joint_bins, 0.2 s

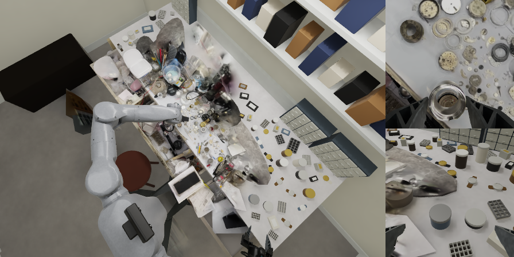R joints -13 21 -19 -112 69 -1 17, 371 -393 204, 78 32 -54, 40 -92 4, 82. L joints 17 -25 7 -92 -154 11 64, 424 353 76, 15 14 -98, 70 -72 0, 34. Camera 262 -3 1187, 17 22 -96, 79 -61 0

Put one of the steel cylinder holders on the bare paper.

128 128 128 128 128 128 128 254 133 129 131 134 132 131 118 85
